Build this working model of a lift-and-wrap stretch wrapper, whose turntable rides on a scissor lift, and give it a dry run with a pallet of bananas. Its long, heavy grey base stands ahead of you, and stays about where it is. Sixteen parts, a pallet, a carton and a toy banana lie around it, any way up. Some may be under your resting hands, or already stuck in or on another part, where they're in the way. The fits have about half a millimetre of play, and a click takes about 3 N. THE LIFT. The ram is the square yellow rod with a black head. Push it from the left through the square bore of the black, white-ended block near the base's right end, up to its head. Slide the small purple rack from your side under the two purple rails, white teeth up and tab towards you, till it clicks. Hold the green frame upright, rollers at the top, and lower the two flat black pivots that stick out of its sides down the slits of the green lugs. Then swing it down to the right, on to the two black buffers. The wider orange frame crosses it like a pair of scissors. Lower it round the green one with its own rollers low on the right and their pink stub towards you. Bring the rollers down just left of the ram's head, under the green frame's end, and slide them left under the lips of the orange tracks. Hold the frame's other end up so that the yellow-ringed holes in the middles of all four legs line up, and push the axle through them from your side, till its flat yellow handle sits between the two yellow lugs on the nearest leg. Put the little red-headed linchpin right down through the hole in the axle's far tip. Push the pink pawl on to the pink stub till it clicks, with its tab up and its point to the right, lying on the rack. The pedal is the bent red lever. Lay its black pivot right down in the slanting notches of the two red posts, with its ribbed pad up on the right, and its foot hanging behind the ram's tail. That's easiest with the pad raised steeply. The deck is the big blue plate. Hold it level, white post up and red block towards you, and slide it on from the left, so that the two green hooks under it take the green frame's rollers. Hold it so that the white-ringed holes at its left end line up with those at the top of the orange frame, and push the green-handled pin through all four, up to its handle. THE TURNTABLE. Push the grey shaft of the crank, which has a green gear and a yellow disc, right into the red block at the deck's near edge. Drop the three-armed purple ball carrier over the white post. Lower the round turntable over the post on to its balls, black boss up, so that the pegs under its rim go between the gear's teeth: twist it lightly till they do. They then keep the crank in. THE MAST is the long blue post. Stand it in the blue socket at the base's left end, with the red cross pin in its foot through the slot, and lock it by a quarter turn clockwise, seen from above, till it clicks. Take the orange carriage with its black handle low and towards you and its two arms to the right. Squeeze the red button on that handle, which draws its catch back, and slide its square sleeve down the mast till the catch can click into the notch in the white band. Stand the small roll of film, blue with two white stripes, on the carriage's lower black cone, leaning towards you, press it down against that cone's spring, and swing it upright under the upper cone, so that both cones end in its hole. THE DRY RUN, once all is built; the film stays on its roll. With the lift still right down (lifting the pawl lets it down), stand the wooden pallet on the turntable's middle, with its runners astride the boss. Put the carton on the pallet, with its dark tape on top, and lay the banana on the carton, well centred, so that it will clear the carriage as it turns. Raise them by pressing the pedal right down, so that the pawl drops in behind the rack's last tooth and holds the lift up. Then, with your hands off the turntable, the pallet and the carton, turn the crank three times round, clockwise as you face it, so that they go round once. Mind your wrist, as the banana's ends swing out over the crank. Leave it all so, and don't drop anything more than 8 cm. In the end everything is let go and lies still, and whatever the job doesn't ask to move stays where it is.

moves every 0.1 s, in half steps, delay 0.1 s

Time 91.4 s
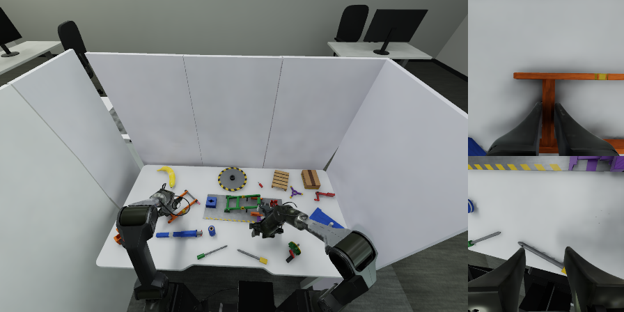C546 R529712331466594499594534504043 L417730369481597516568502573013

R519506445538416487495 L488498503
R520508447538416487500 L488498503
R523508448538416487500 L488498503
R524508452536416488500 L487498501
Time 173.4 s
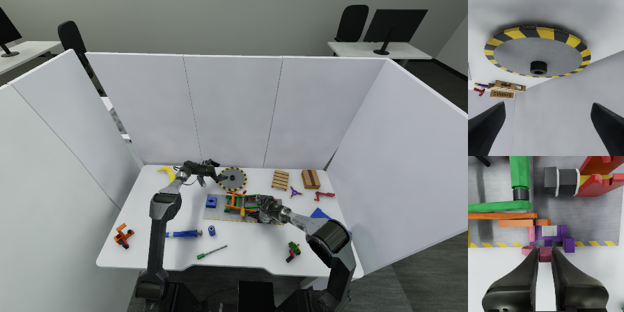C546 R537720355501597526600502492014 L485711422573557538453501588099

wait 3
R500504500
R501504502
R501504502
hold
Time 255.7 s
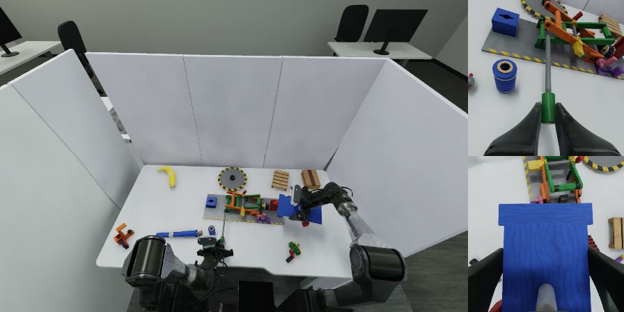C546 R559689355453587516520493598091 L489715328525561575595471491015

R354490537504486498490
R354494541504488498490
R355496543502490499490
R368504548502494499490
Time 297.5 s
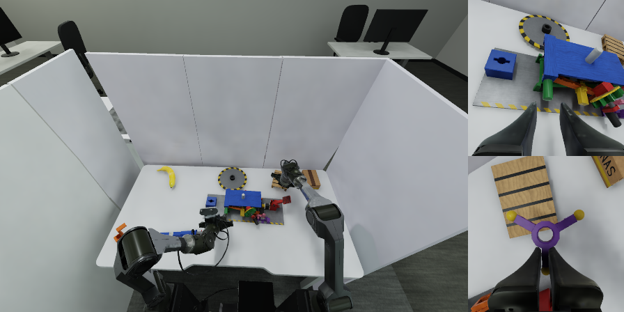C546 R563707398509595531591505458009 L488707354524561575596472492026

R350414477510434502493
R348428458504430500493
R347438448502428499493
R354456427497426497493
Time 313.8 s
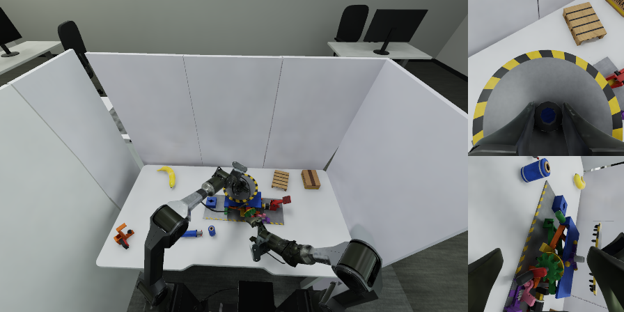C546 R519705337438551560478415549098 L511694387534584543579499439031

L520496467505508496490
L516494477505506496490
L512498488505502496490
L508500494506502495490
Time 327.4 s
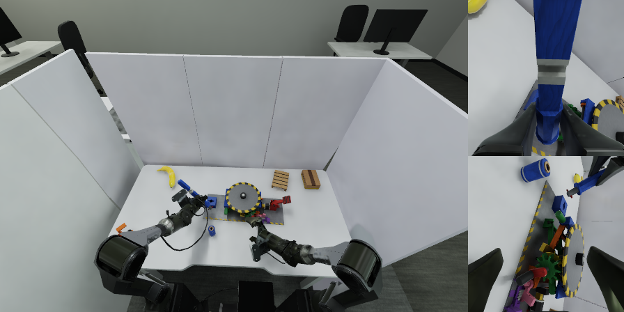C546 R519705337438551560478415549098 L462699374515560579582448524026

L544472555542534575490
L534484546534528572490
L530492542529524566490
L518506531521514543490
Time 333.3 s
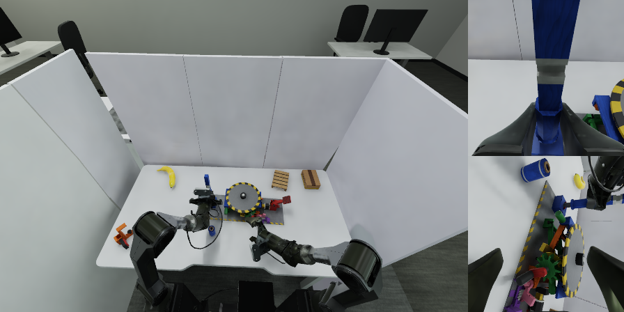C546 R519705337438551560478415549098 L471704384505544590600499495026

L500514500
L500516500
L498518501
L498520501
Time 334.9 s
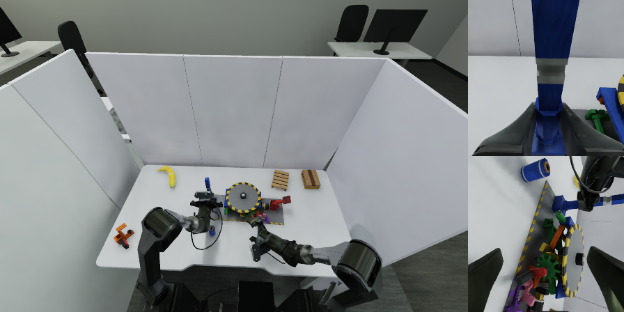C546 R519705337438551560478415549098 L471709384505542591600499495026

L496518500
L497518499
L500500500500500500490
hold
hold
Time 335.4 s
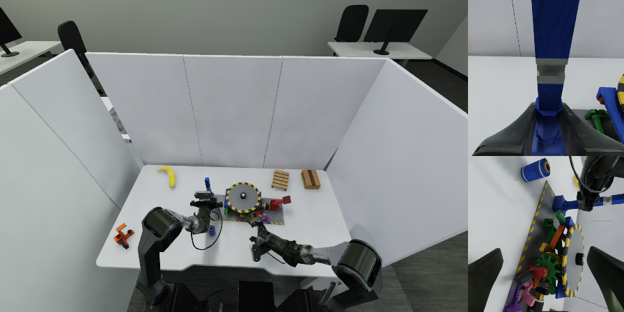C546 R519705337438551560478415549098 L471709384505542591600499495026

hold
L499502503498502501490
L499504503496504502490
L501506502495506502490
L501508502495508502490
L503506501496508502490
L503506501498508501490
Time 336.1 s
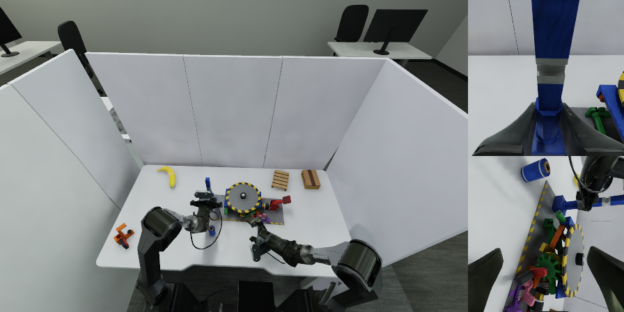C546 R519705337438551560478415549098 L471710385507544590600500492026

L500506500
L500508500
L500500500
hold
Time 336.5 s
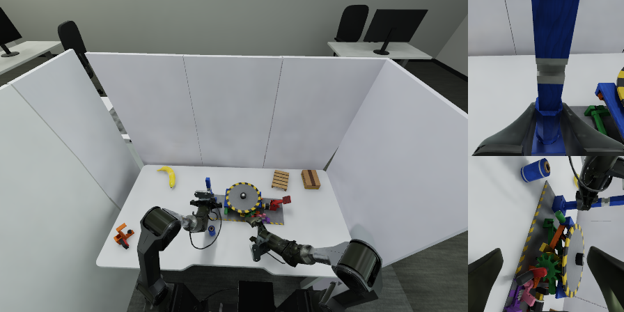C546 R519705337438551560478415549098 L471710385509544589599501489026

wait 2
L500502500500506500490
L502502499502512499490
L502502499502522499490
L502502499500528500490
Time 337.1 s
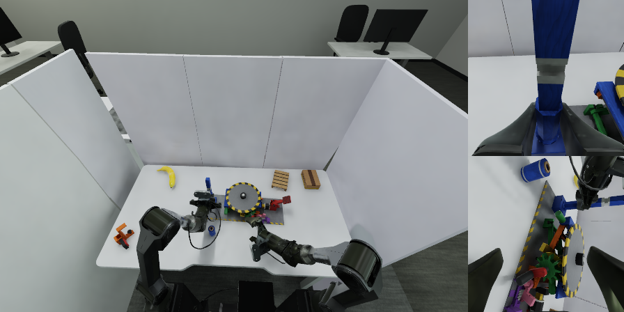C546 R519705337438551560478415549098 L471710385513544589599500485026

L504502498500532500490
L504502498500534500490
L504502498500536500490
L504502498500536500490
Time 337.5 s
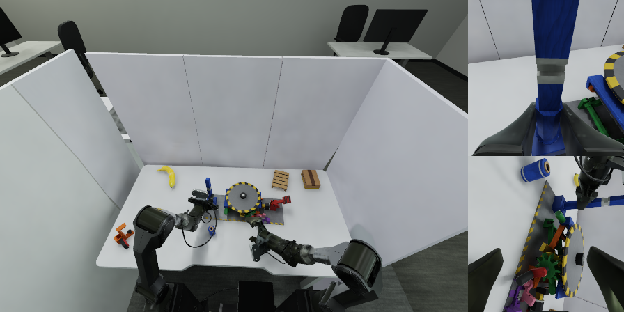C546 R519705337438551560478415549098 L472710384529543585595501468026

L504502498500536500490
L504502498500538500490
L504502498500538500490
L504502498500538500490
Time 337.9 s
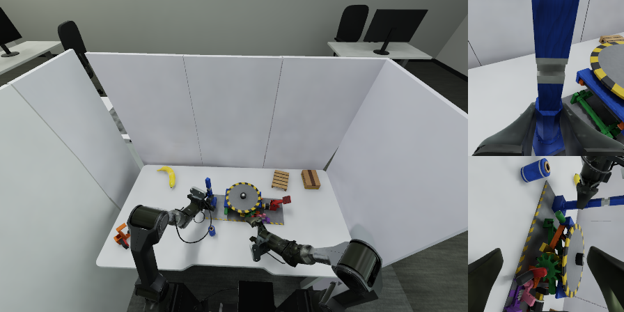C546 R519705337438551560478415549098 L472710384548544576584501446026

L505502498500538500490
L505502498500536500490
L503502497500536500490
L503500497500538500490
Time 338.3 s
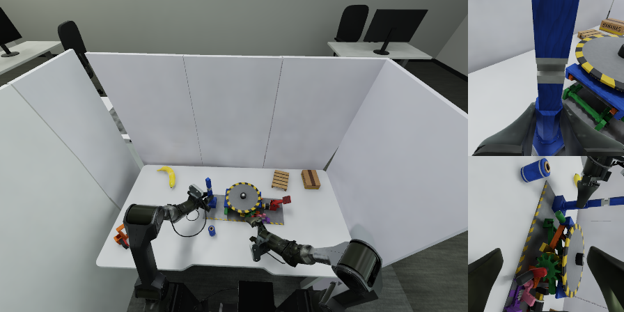C546 R519705337438551560478415549098 L472710384561544566573501432026

L503500497499534498490
L503502497499530498490
L504502498499518498490
L502500499499508498490
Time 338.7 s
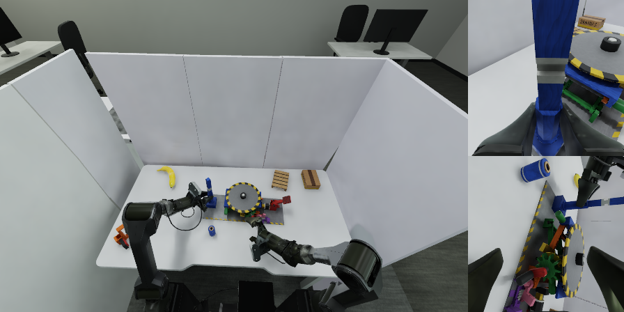C546 R519705337438551560478415549098 L473710383572544554560501420026

hold
hold
hold
L502500499498500496515
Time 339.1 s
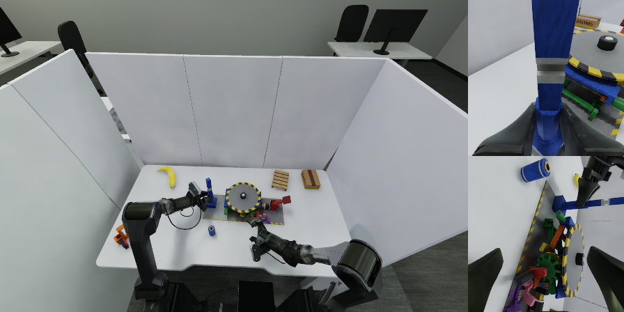C546 R519705337438551560478415549098 L473710383573544553558501419026

L502500499499500498515
L502500499499500498511
L504498500
L504498500
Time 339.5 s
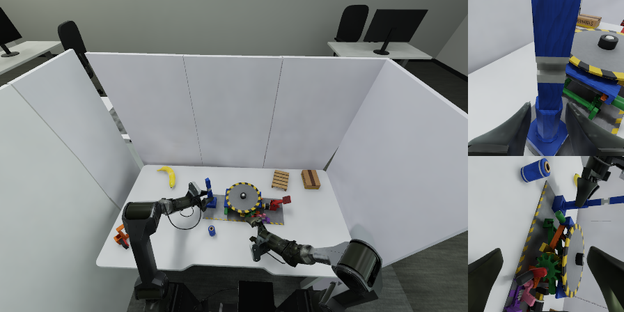C546 R519705337438551560478415549098 L472711383573544552558501419039

L503498501
L503496501502492499511
L503496501502482499511
L500498500502466499506
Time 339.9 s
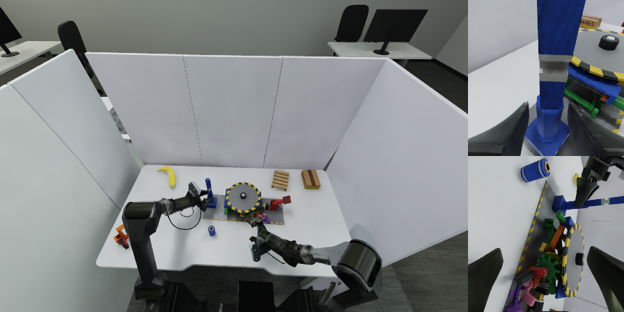C546 R519705337438551560478415549098 L472711383572544554560499420047

L498498501503456501500
L494496505503450503500
L490496507502448504500
L489496505502448504500
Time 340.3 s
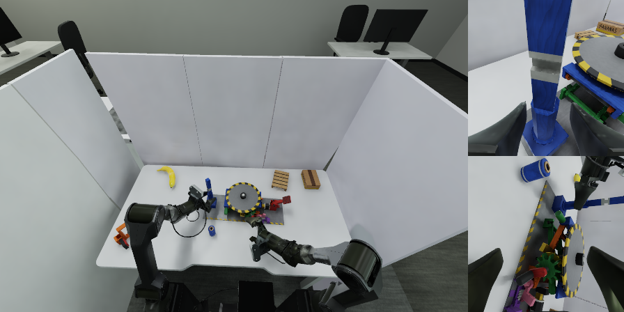C546 R519705337438551560478415549098 L473711383559543569576499435049

L488498503501448502500
L489498500501448502500
L489498500499448503500
L488498499498454501494
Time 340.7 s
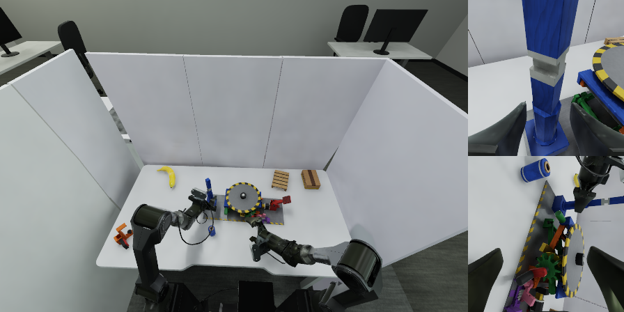C546 R519705337438551560478415549098 L473711384534542584593501462049

L488498499498458501494
L492496497498468501491
L496496500500476500494
L498494501501488502492
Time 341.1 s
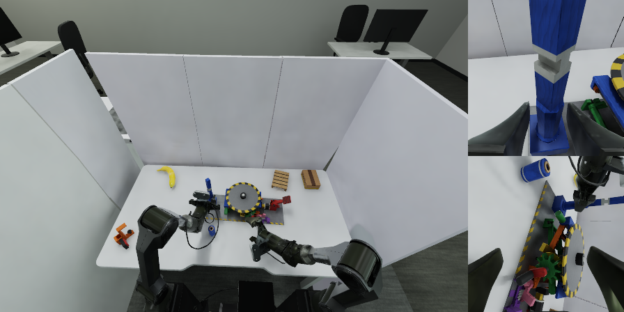C546 R519705337438551560478415549098 L471711384517544588598501480041

L501494502501496502495
L503496501
L505496502
L505496502
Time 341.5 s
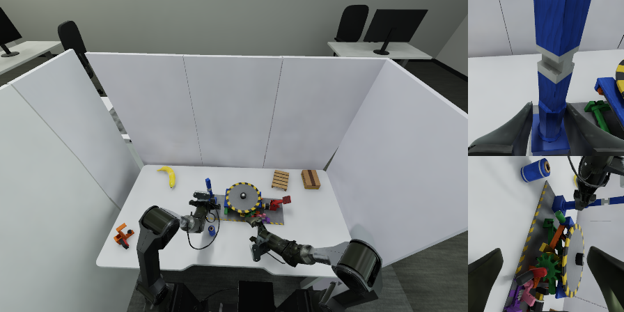C546 R519705337438551560478415549098 L471711384514544589599501484035

L503496501
L502498499500500500478
L502498499500500500478
L500498500500500500488
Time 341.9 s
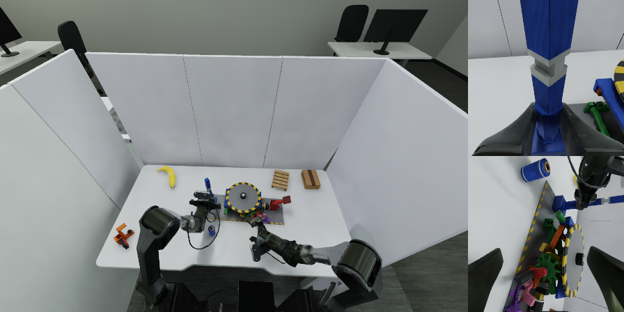C546 R519705337438551560478415549098 L471711384514543589599502484026

L500498500500500500488
L500500500500500500488
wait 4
L501500502500508500490
L499500503498514501490
L501502502498526501490
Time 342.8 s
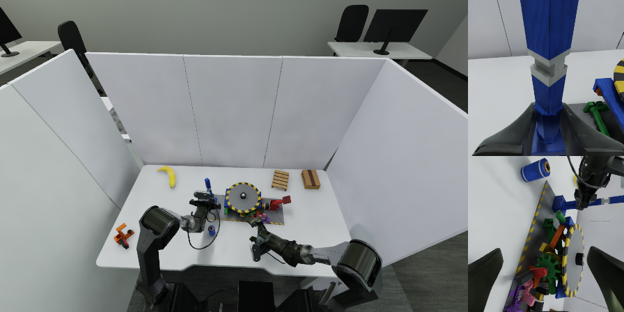C546 R519705337438551560478415549098 L471711384516544589598502481026

L502500499500532500490
L502500499500536500490
L502500499501538502490
L504502498501538502490
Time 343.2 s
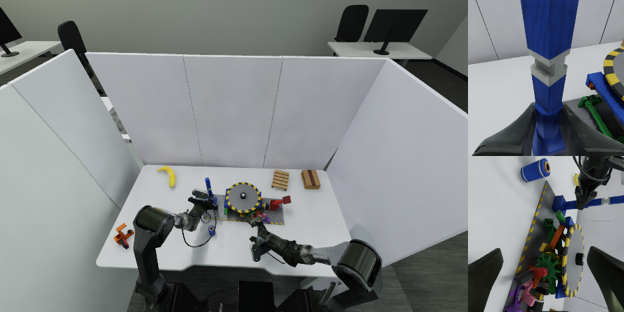C546 R519705337438551560478415549098 L472711384532544584593502463026

L503502497501538502490
L501502497500538500490
L501502497500538500490
L501500497500536500490
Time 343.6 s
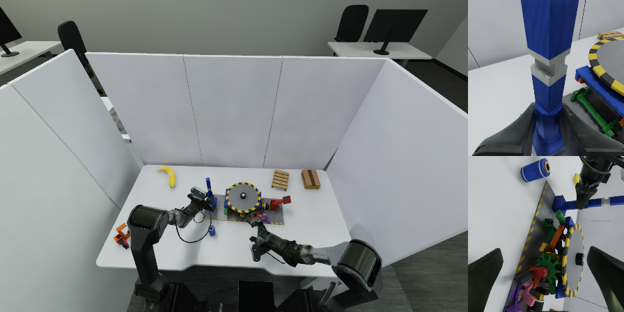C546 R519705337438551560478415549098 L472711384547544577585503447026

L501500497500534500490
L501502497499530498490
L501502497499528498490
L501500497499526498490
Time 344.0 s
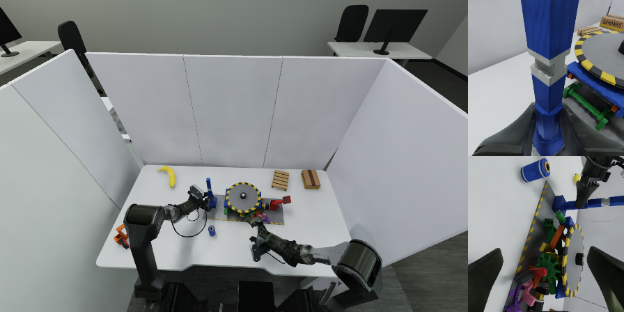C546 R519705337438551560478415549098 L473711384560545567573504432026

L501500497499524498490
L501500497498522496490
L499500498498520496490
L499500498498514496490
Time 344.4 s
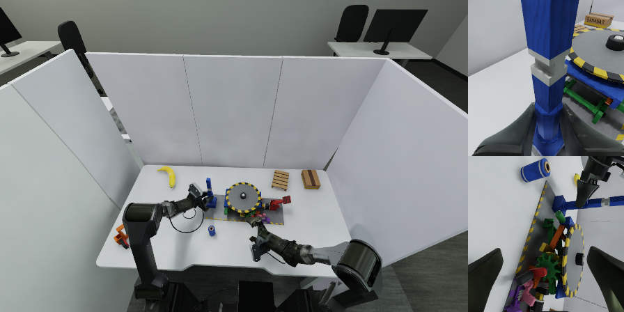C546 R519705337438551560478415549098 L473711383569545558563502423026

L501500497501508497490
L501500497502506499490
L501500497503506501490
L501500497503506501490
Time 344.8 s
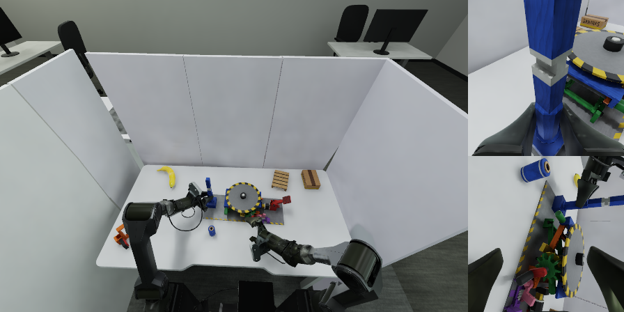C546 R519705337438551560478415549098 L472711383570544556562501422026

hold
hold
hold
hold
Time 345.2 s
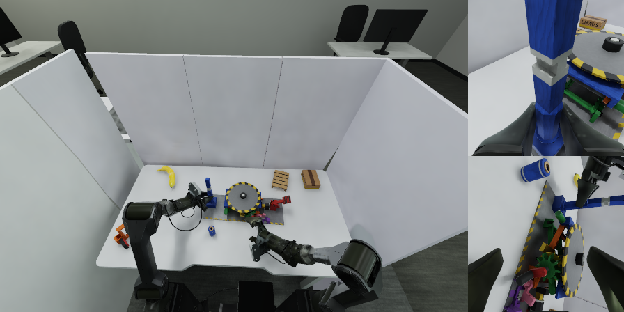C546 R519705337438551560478415549098 L472711383571544556562500421026

hold
L500500500503502503514
L500500500503502503514
L500500500500498500510
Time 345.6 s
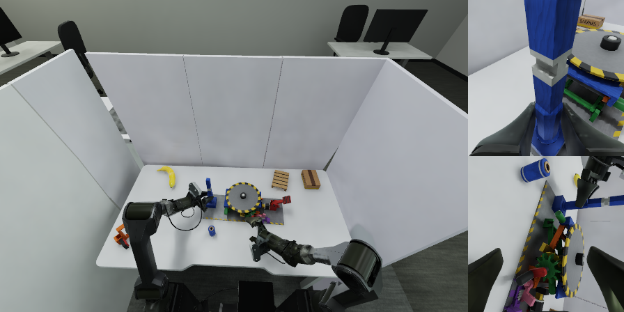C546 R519705337438551560478415549098 L473711383572544554559504419033

L496502502493492494500
L496502502492492493500
L498502501493492494500
L478492486494494496500
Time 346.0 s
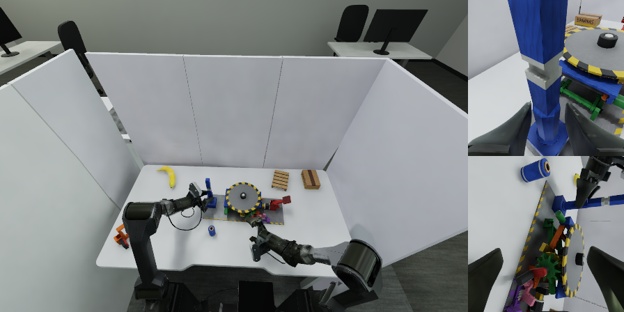C546 R519705337438551560478415549098 L473711383572544554558505419038

L461482467495496498500
L432478451494486501500
L417482441493478503500
L396498430485460505500
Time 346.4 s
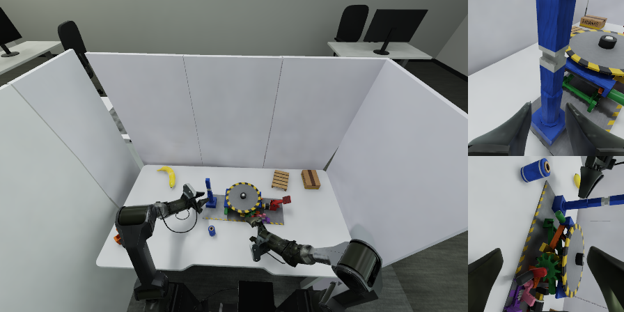C546 R519705337438551560478415549098 L465708379568544558564502423038

L382512423481446506500
L371522422477436508500
L364524425480430509500
L362524422480428509500
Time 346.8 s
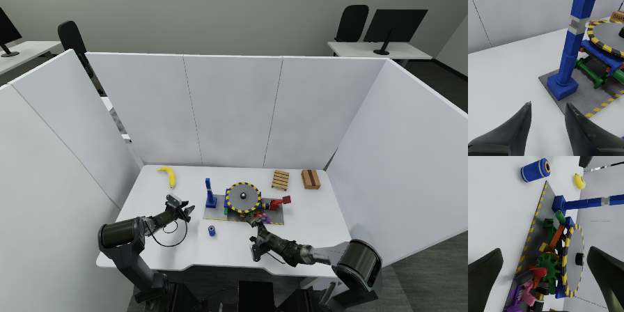C546 R519705337438551560478415549098 L446708367548552571584496445038

L365524418482426508500
L366526415482426508500
L367528413481424506500
L366526411480424505500
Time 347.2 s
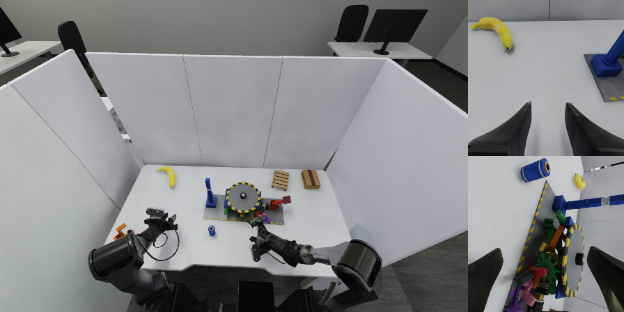C546 R519705337438551560478415549098 L424711354514560579599496485038

L368526410481424502500
L371524407482422499500
L373524403481422497500
L377524402482422493500
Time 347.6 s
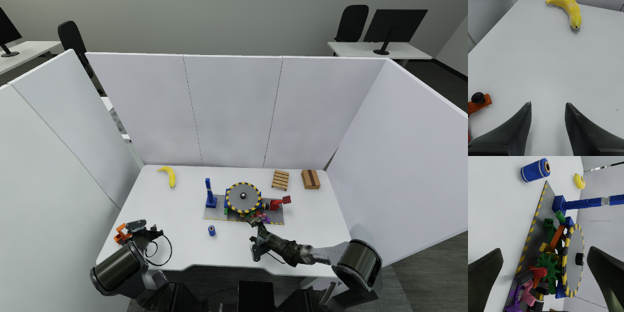C546 R519705337438551560478415549098 L400714339476567570594498534038

L381524400483424490500
L403518416485438491500
L424514433490452491500
L456512460493472494500
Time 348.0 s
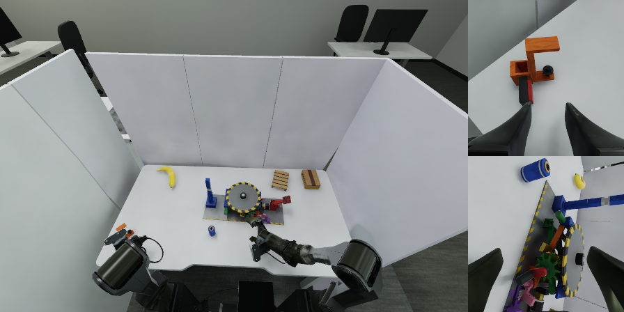C546 R519705337438551560478415549098 L383717325456573552575498566038

L480510480494486496500
L494508492495496498500
L498506495
L498506496
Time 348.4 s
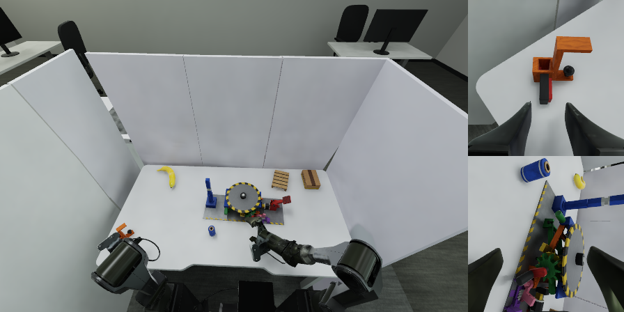C546 R519705337438551560478415549098 L380717323454574549570497571038

L498506496
L499506498
hold
hold
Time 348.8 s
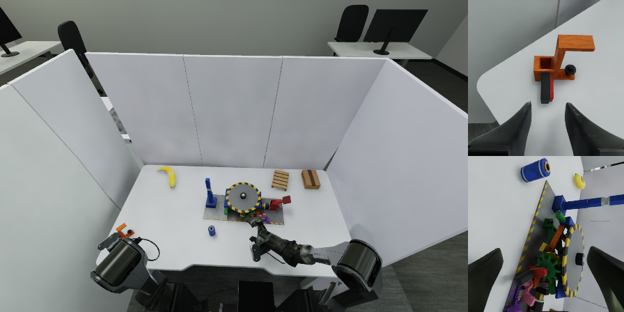C546 R519705337438551560478415549098 L380718323454575548570498571038

hold
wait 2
L490516511
L480530520
L478528523501498502500
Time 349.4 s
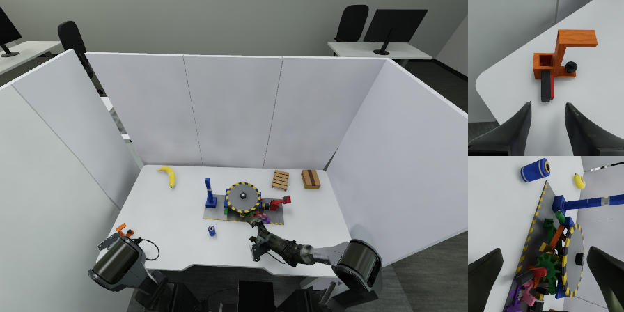C546 R519705337438551560478415549098 L380720323456577547571499570038

L474520525502496505500
L478516523502498505500
L479516521504498505500
L481512517504498505500
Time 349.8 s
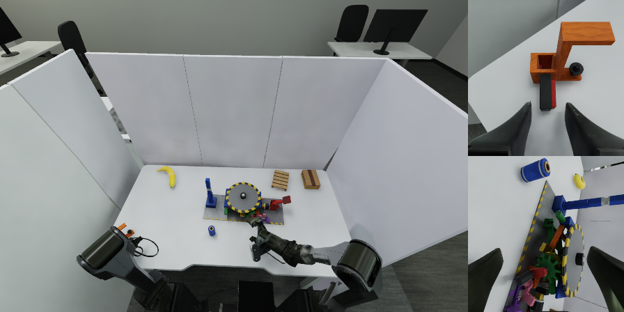C546 R519705337438551560478415549098 L377726326455577545571500570038

L485508515504498505500
L486506513
L486506513
L486506513
